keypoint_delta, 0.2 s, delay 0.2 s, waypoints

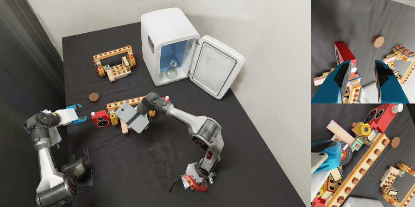R -125 936 440, -42 90 11, -74 -41 53, 0. L -370 840 441, 8 83 55, -40 -48 78, 45. Camera 1030, 1 86 51, 100 -1 0

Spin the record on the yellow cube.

R494511503502501501502501500 L500500499500497504504502498
